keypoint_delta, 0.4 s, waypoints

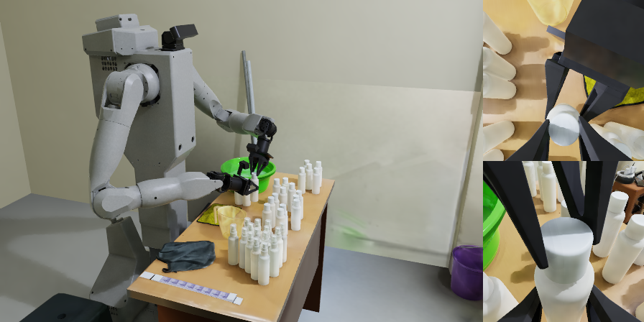R 54 764 1759, 77 36 53, 56 -1 -83, 36. L 58 699 1764, -28 82 -50, -87 0 50, 24. Camera 884, 0 34 94, 100 0 0

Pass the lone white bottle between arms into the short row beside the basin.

R500500500486500521514500482 L502502500511500494490501506
